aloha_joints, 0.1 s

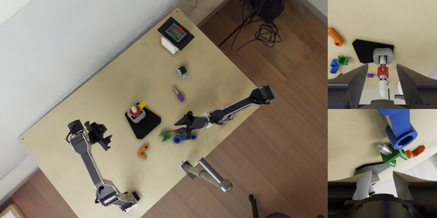R joints 71 57 10 14 11 37, 128 -91 66, 46 71 -54, -58 70 42, 38. L joints -11 104 96 -76 29 77, 333 189 179, 0 -50 -87, 100 -1 0, 54. Camera 44 72 1495, 14 -13 -98, -66 -75 0
[-0.200, 1.815, 1.681, -1.322, 0.508, 1.342, 0.61, 1.247, 0.999, 0.171, 0.253, 0.199, 0.649, 0.43]

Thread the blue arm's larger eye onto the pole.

[-0.200, 1.814, 1.681, -1.322, 0.508, 1.342, 0.62, 1.346, 0.917, 0.198, 0.081, 0.242, 0.560, 0.44]
